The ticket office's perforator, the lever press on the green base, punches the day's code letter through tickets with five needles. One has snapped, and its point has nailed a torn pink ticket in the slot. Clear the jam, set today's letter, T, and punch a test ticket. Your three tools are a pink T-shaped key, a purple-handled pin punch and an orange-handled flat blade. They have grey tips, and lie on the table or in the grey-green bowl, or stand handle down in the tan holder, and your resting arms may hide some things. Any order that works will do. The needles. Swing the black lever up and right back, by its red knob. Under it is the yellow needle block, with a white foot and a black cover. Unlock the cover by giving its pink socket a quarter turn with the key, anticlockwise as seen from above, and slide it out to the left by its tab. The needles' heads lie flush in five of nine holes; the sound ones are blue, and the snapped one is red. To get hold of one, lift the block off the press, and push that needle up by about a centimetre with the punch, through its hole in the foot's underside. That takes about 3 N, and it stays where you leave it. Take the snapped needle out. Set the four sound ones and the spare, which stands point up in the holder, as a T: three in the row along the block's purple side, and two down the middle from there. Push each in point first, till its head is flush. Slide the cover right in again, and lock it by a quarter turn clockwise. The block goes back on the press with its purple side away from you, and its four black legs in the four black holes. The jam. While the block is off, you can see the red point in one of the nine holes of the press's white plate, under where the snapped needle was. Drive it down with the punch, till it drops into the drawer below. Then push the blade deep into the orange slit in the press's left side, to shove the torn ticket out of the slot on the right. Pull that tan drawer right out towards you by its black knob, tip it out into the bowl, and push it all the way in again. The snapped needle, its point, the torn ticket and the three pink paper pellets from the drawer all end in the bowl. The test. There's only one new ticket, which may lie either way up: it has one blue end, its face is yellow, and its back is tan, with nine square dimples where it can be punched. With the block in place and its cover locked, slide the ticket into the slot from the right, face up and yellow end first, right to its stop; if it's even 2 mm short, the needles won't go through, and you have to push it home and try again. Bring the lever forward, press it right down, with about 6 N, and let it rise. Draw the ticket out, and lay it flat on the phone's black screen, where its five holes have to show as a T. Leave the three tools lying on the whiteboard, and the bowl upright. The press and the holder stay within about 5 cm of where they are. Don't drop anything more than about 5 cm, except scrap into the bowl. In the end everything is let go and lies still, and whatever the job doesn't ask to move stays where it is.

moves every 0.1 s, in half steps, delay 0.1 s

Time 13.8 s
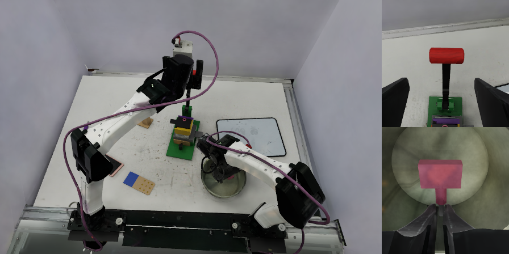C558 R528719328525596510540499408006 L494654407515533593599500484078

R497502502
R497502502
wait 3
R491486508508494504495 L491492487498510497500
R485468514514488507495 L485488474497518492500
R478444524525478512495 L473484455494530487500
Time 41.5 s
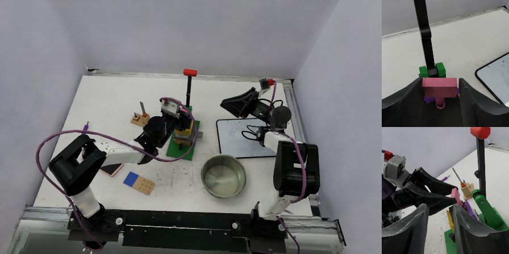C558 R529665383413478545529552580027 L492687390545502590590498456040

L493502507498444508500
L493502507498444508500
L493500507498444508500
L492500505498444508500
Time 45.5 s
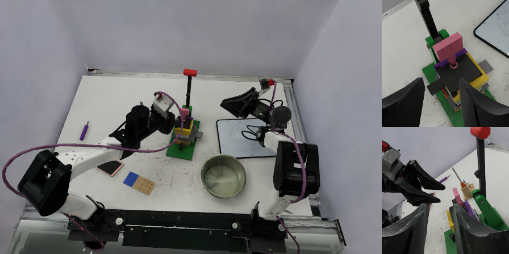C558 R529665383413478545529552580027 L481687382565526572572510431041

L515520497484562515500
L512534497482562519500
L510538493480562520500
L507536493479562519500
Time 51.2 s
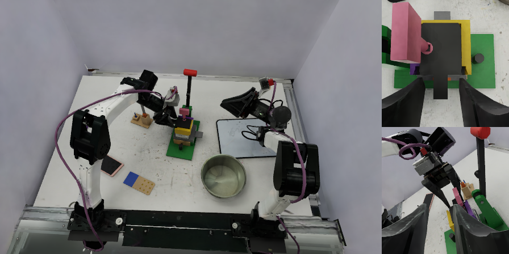C558 R529665383413478545529552580027 L482703385581556485481500402027

L500502500500500500474
L501502502500500500486
L501502502500500500486
L501502502500500500486
L491500504
L482500505
L473498506
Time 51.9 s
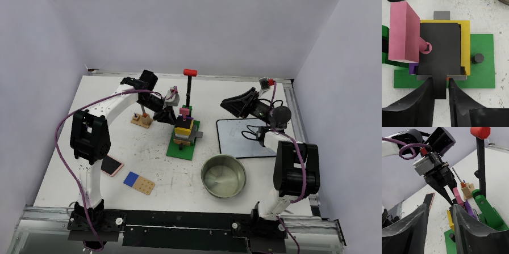C558 R529665383413478545529552580027 L482703385581556485481500402016

L467498505
L453498509
L443498511
L438498515
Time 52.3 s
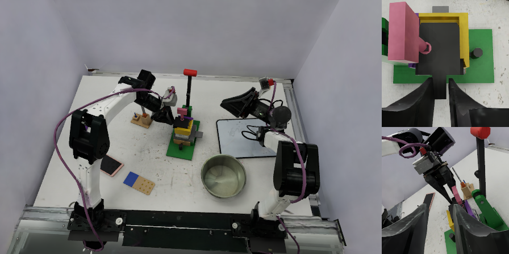C558 R529665383413478545529552580027 L478703385581557485481500402016

L438498515
L439500513
L441500512
L441500512498502494490
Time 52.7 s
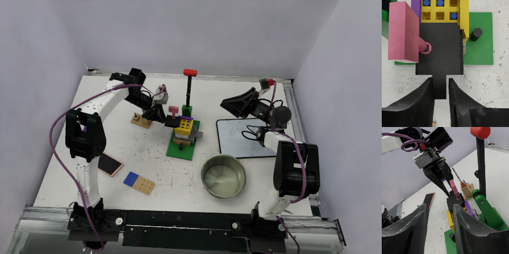C558 R529665383413478545529552580027 L469702387580558486482501402016

L442504510496502493490
L446500505494502494490
L446492502493502493490
L451474491494498494490
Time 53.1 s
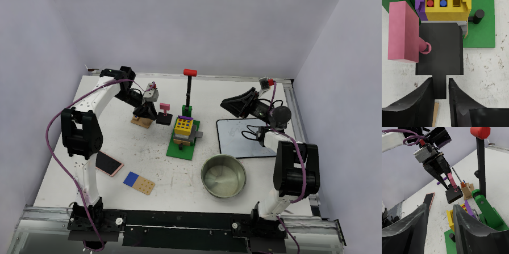C558 R529665383413478545529552580027 L459701390580559487482503402016

L455458482494492494490
L451436465492484496490
L445408452497478495490
L439386437497474495490
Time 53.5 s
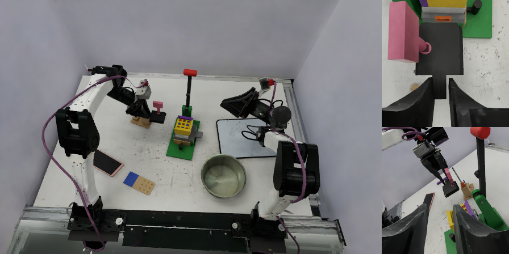C558 R529665383413478545529552580027 L453696389580559490487502401016

L436382427497470495490
L437396422492466496490
L439416418488462496490
L437444462485458495490
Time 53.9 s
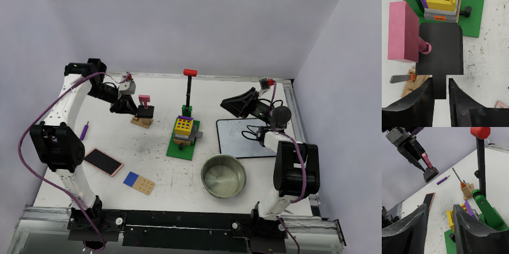C558 R529665383413478545529552580027 L443677379581558505501506400016

L435464507486454497490
L444498553486460497490
L454520583489468498490
L468524590495476496490
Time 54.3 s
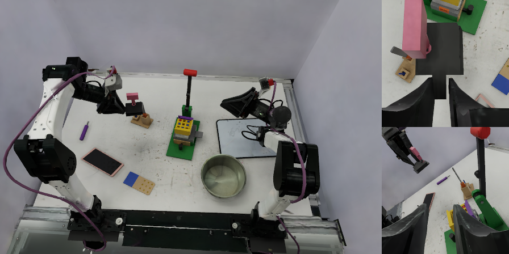C558 R529665383413478545529552580027 L435672380579559518520503402016

L472536595495480496490
L467538596497478495490
L468530590499480496490
L463532594502480496490
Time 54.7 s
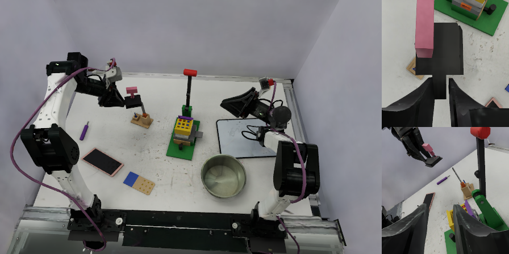C558 R529665383413478545529552580027 L432677392578559523528500404016

L462534595502480496490
L464532591502482496490
L461538590502480496490
L459542591502480496490
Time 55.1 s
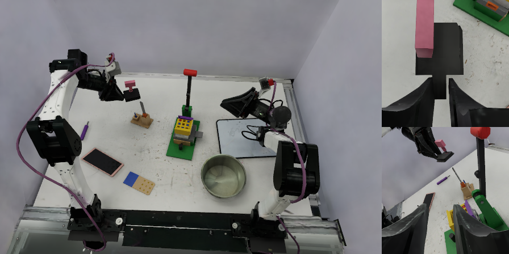C558 R529665383413478545529552580027 L428682403576558528535500406016

L461538586502480496490
L467544589504480495490
L474552589504482495490
L480550583504484495490
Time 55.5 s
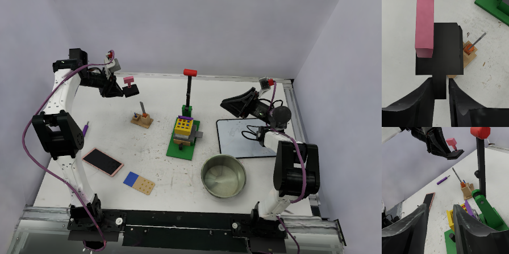C558 R529665383413478545529552580027 L425688414574557534542499409016

L498556578505486497490
L517562573505488497490
L527554563506490498490
L545566554503494498490
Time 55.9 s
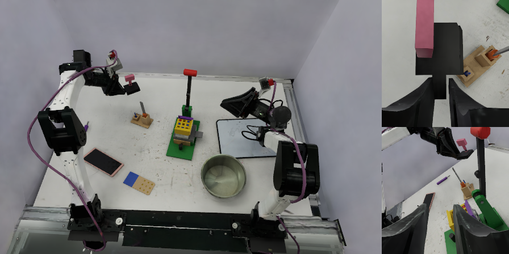C558 R529665383413478545529552580027 L425695423572556540548500412016

L561578549
L557578544
L557580544
L556580545
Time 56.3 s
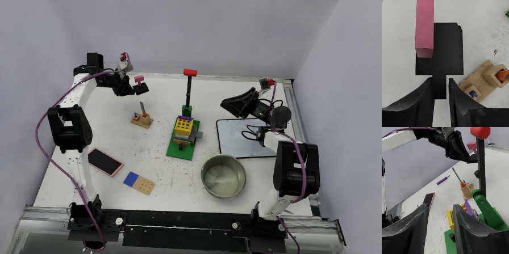C558 R529665383413478545529552580027 L435703427573557539547500412016

L549574542
L554576541
L554576541
L550572539
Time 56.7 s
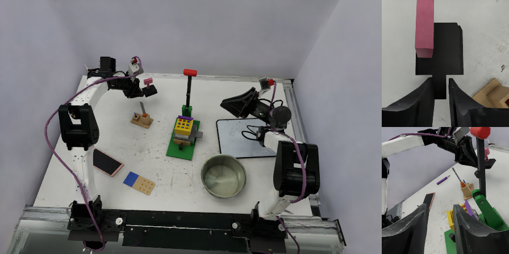C558 R529665383413478545529552580027 L443712432572557539548500412016

L535556532
L528544532
L524530532506496498490
L523524535508496497490
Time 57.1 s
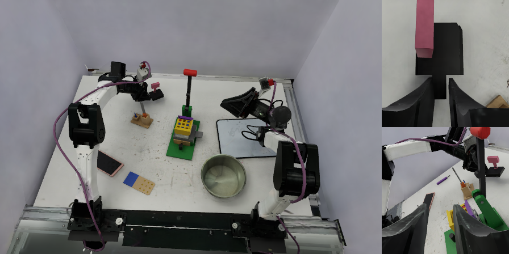C558 R529665383413478545529552580027 L448719433572558538548498413016

L525524534508498497490
L524520532508498497490
L520516530508498497490
L517512530508498497490
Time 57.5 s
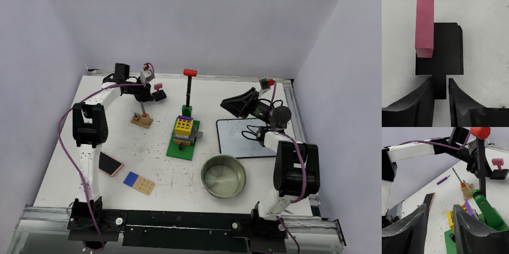C558 R529665383413478545529552580027 L451723435572558538549497413016

L517512530508498497490
L517512530508498497490
L516512525508498497490
L513510523506500498490
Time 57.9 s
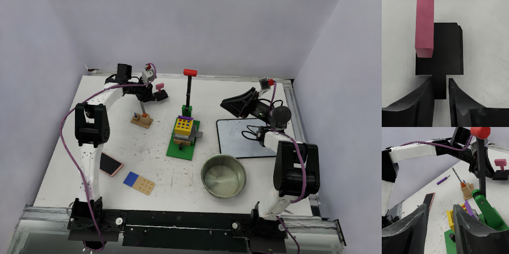C558 R529665383413478545529552580027 L453724436572558539549497413016

L507506522508500497490
L504504521508500497490
L504508517506498498490
L504508517
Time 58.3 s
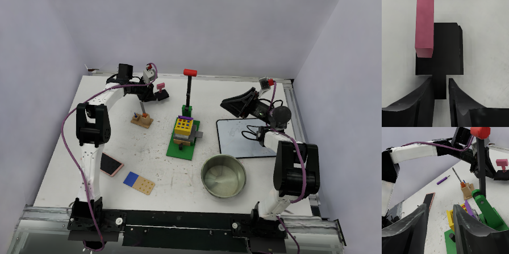C558 R529665383413478545529552580027 L454724437572557539549498413016

L503508515
L501508509
L502504506
hold
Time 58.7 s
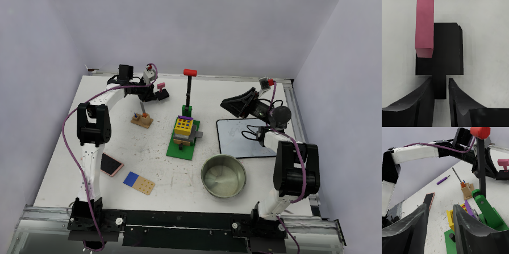C558 R529665383413478545529552580027 L454726439572556541549499413016

L501496502
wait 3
L501512497
L498526497
L497536495501502502490
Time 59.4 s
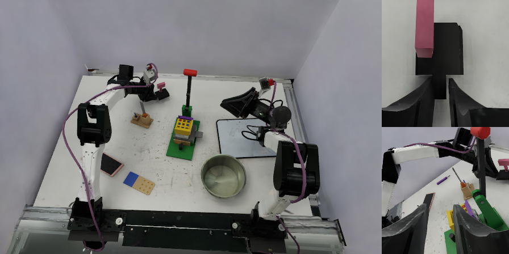C558 R529665383413478545529552580027 L454725439572555542550500413016

L495550492
L495554489
L495552489
L495540489
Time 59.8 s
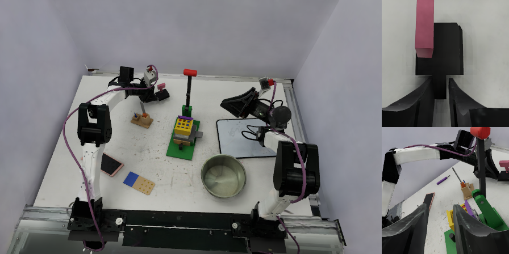C558 R529665383413478545529552580027 L454729440572555542550501413016

L495530489
L496524491498502501525
L496522491497500502525
L495522489497500502523
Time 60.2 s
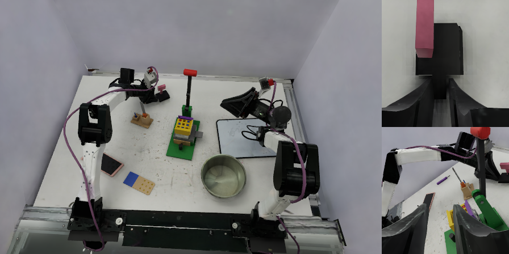C558 R529665383413478545529552580027 L454730440572554543550502413038

L496524486
L496524486495502503500
L496514491
L496508493
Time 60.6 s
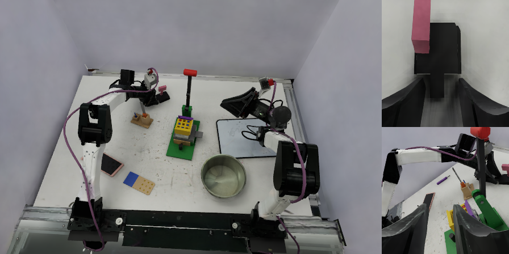C558 R529665383413478545529552580027 L454732439572555542550501413039

L481484486
L466460477
L449440466495496503500
L436418458492492503500
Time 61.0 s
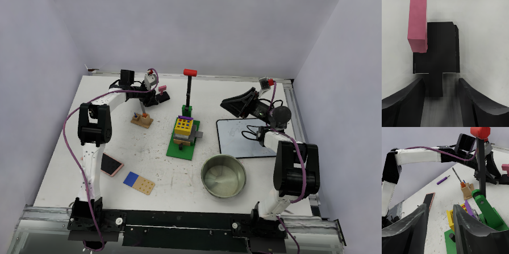C558 R529665383413478545529552580027 L454732438572556541548502412039

L417408461492482503500
L407398468496474505500
L411404474496472505500
L412416472494466506500
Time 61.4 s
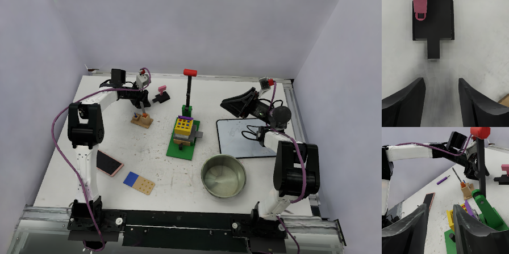C558 R529665383413478545529552580027 L442724430567561543555498416039

L411430470490462507500
L415444465487462506500
L407448468487460506500
L404452467489458505500
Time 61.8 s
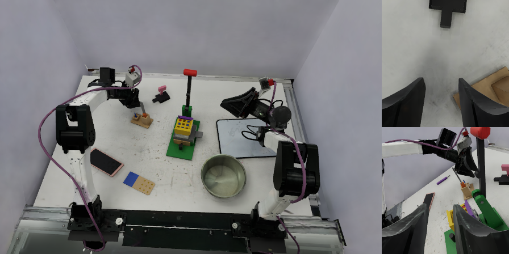C558 R529665383413478545529552580027 L431720426558566548567496425039

L410458466489460505500
L408462465489458505500
L406466466490458507500
L414468468492460505500
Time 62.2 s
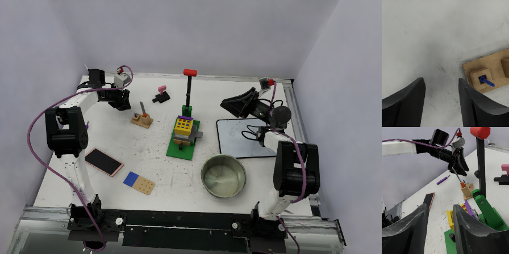C558 R529665383413478545529552580027 L419720420546572552578494438039

L409470467490458507487
L406470466490458507487
L411468467492460505490
L408470462491458508500
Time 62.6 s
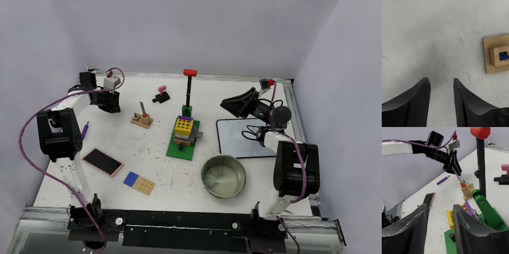C558 R529665383413478545529552580027 L407722415535577553588494452027

L405472462491456508500
L414470463491460508500
L408472462491458508500
L410472461490458507500
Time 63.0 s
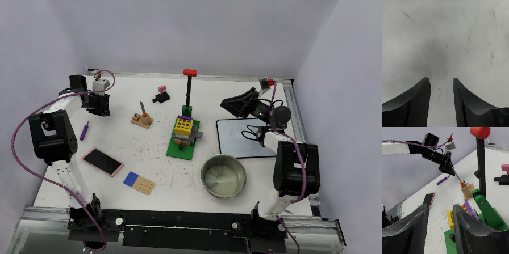C558 R529665383413478545529552580027 L397722410524582553594495466027

L414474461490460507500
L437470470496468505500
L447470475496472505500
L454468478498476504500
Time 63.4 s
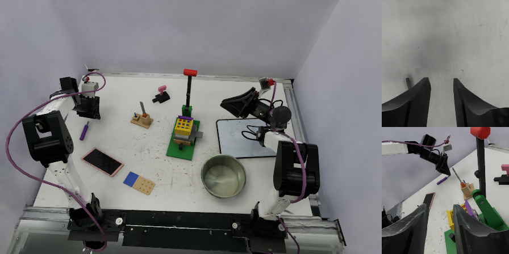C558 R529665383413478545529552580027 L386724405512586550598497481027

L455466482499476503500
L453466483501478504500
L457464485502478503500
L465464487502482503500
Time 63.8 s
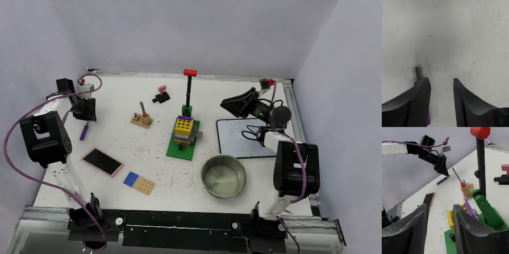C558 R529665383413478545529552580027 L381725403507587548599498488027

L469464489502482503500
L468464488502482503500
L468464488502482503500
L470464491504484502500
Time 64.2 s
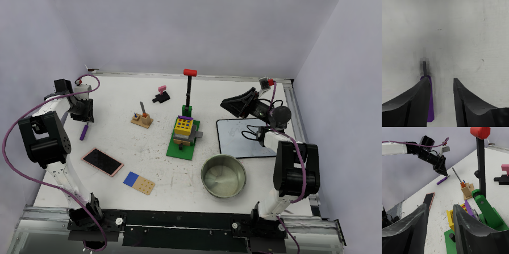C558 R529665383413478545529552580027 L379725402505588547600499491027

L476462492504486502500
L481462496506488501500
L485462495506490501500
L484462498506490501500
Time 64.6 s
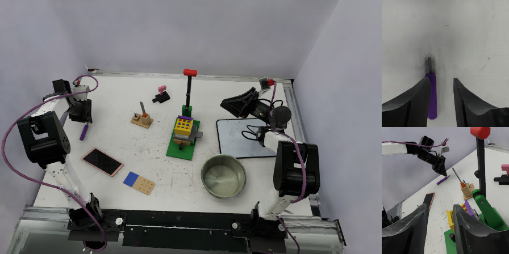C558 R529665383413478545529552580027 L377725401503589546600500493027

L484462498506490501500
L487464499506492501500
L489472502506494501500
L496484505
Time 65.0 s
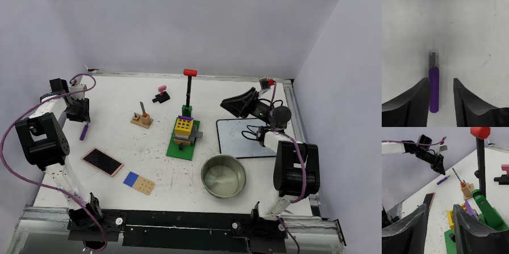C558 R529665383413478545529552580027 L376721400501588548600500497027

L499494506
L499500506
L499500506
L499500506
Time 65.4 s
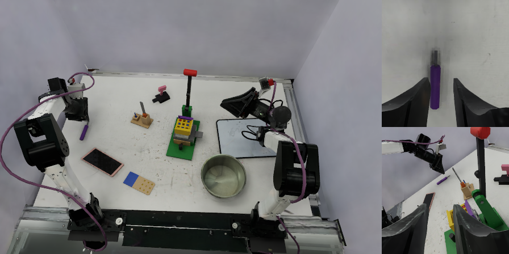C558 R529665383413478545529552580027 L376720400501588548600500498027

L499500506
L501502504
L499504503
L501504502
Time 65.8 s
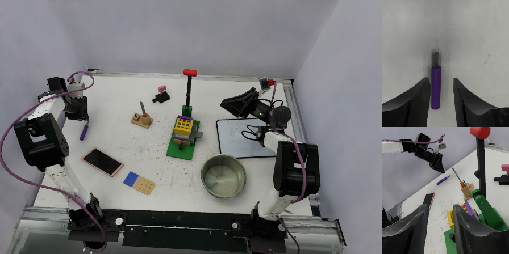C558 R529665383413478545529552580027 L375720401500587549600501498027

L501506502
L501506502
L494528506499506498500
L488550510502510499500
L488566515502510499500
L492578513501510497500
L500572507501508497500
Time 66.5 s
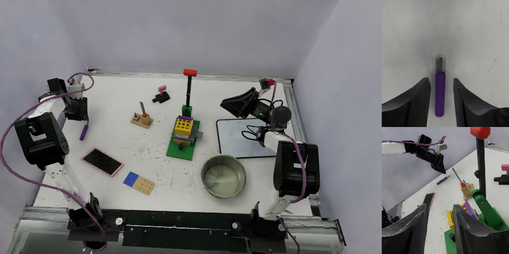C558 R529665383413478545529552580027 L374723402501587550600501497027

L506566501498508497500
L508558497498508497500
L508556497498506497500
L508548495498506497500
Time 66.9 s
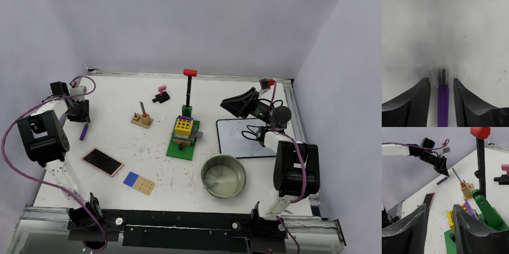C558 R529665383413478545529552580027 L373729404501586550600501495027

L511542491498506497500
L510536489498506497500
L510532489495506496500
L510532486495506496500
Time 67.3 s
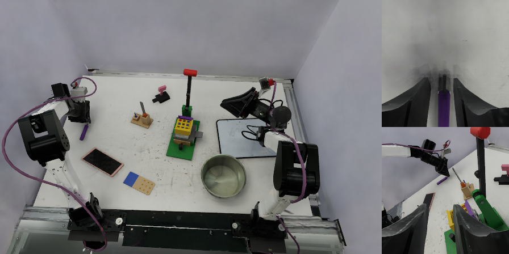C558 R529665383413478545529552580027 L373731405501586551600502495027

L508530487495504496500
L508528487495504496473
L508522490496502498473
L502512496499502498484
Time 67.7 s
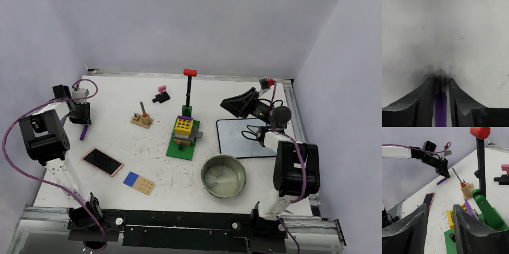C558 R529665383413478545529552580027 L374733404504586550600500493010

L498512494
L498512494
L498512494
L498488494
L498466494
L498434494
L498404494
L498404497
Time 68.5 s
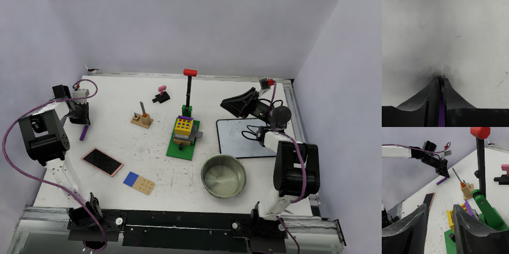C558 R529665383413478545529552580027 L375732403505587548600498492004

L494412506505498504497
L495428503505498504497
L495436503506498506497
L494434509509498506497
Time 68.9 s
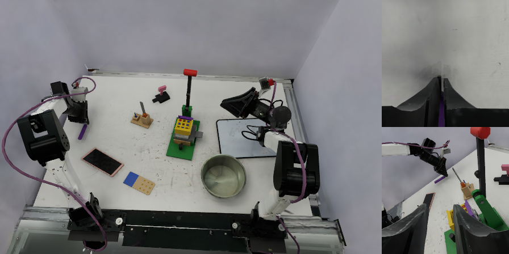C558 R529665383413478545529552580027 L375729402507589545600497492004

L492434513511498505497
L492438513511498505497
L493452512511498505497
L498478504
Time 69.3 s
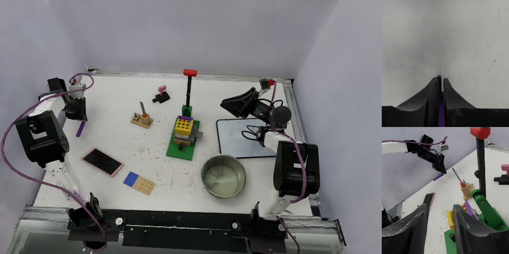C558 R529665383413478545529552580027 L374720404504587550600500492004

L501504497
L501518494
L502520496
L502518496
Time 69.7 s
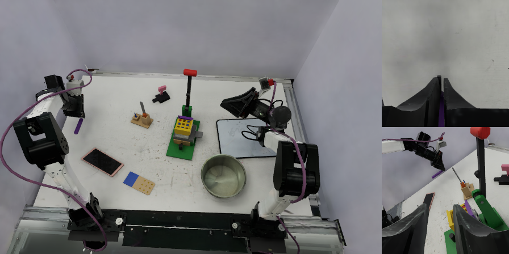C558 R529665383413478545529552580027 L374719404503586551600501493004

L502518496
L502518496
L502518496
L502518496
L502516496
L502516496
L502510499
L501504502
L501498504
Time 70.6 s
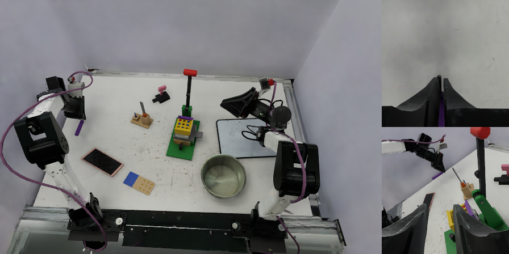C558 R529665383413478545529552580027 L374721403504587549600500493004

L499496506
L501496504
L499496503
L499496503
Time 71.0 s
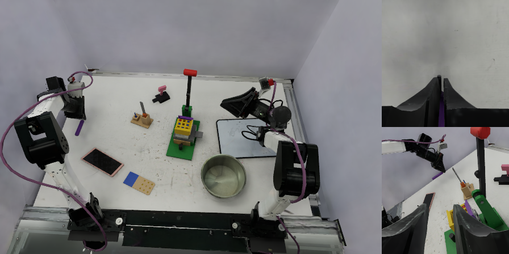C558 R529665383413478545529552580027 L374721403504587549600500493004

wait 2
R489500495504500492510 L526486500494494494497
R481500489506498484510 L552474499490488488497
R469500482510498475508 L577460497483484482497
R462496475512498468500 L592450497481482479497
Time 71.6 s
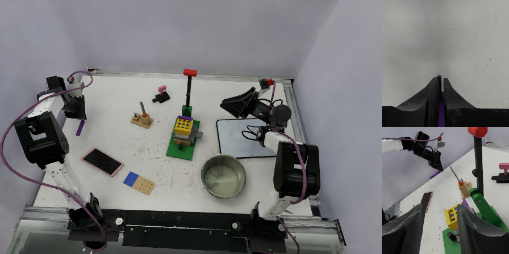C558 R528666383413482546532550580037 L377719403505588547600496498004

R455500472515496464500 L598450493479480478497
R457508475514496462500 L596458482475478476497
R459510481511496462500 L593462477470476477497
R463510484511498462500 L591464474470476477497
